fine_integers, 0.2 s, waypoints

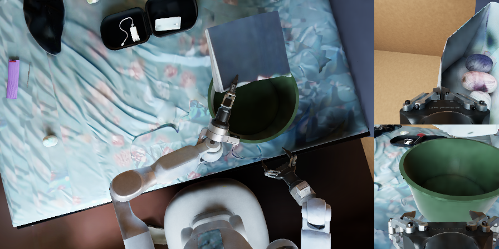R 290 -335 204, 76 21 -61, 26 -97 0, 103. L 611 -245 431, 79 -54 31, 21 -24 -95, 4. Camera 445 -63 1488, 5 3 -100, -27 -96 -5
28994,-33470,20361,-26965,-3503,-13213,10340,61068,-24476,43120,-7668,13158,-18952,380

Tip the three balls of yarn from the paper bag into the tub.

28994,-33470,20361,-26965,-3503,-13213,10340,54403,-24195,41120,-4300,10829,-19438,0
